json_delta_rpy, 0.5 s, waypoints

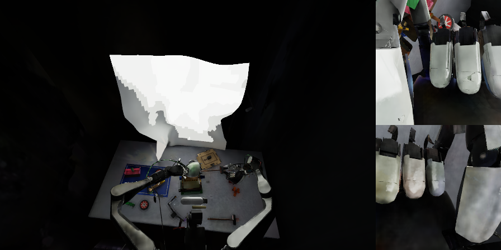R 476 -266 73, 74 51 -43, 50 -1 86, 18, tips 44 94 68, 46 49 74, 26 76 6, 41 75 -7, 54 72 -21. L 478 -19 119, 9 0 -100, 5 -100 1, 11, tips 46 -89 65, 44 -51 67, 25 -71 7, 30 -78 -18, 50 -69 -22. Camera -42 23 1209, 64 -3 -77, -3 -100 1

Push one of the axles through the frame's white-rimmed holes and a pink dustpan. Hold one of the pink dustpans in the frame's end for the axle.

{"right": {"position": {"x": 0.0, "y": -0.1, "z": 0.0}, "grip": 0.00, "thumb": {"thumb_x": 0.1, "thumb_y": 0.1, "thumb_z": 0.0}}, "left": {"position": {"x": -3.1, "y": -1.6, "z": -17.7}, "rotation": {"roll": 0.0, "pitch": 0.2, "yaw": -0.3}, "grip": 0.00, "index": {"index_x": 0.0, "index_y": 0.1, "index_z": 0.0}}}
